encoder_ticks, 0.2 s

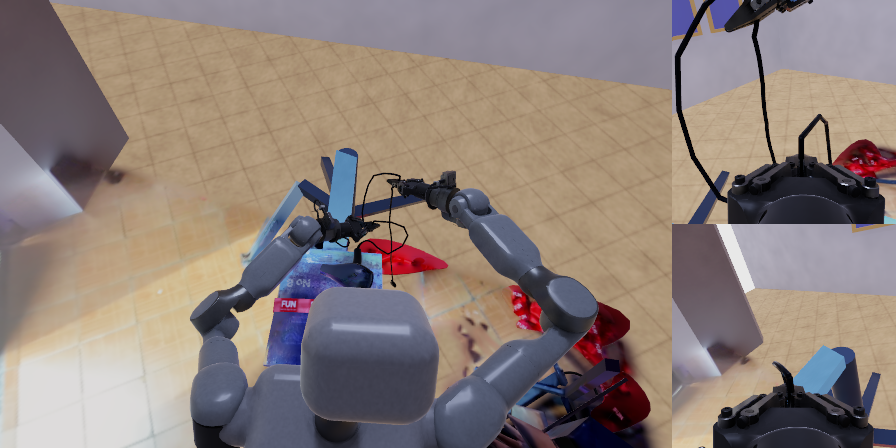R joints 31 38 -71 74 103 -21 -18, 740 -133 203, 61 67 -42, 60 -74 -30, 5. L joints 11 -69 23 -70 -31 22 31, 655 -108 66, 43 -82 -39, -90 -44 -6, 5. Camera -108 -5 1193, 56 3 -83, 5 -100 0
2398,2485,1236,2890,3224,1807,1844,5,2172,1263,2315,1253,1700,2295,2399,5

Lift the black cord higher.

2398,2485,1236,2890,3224,1807,1844,0,2182,1242,2321,1286,1695,2302,2394,0
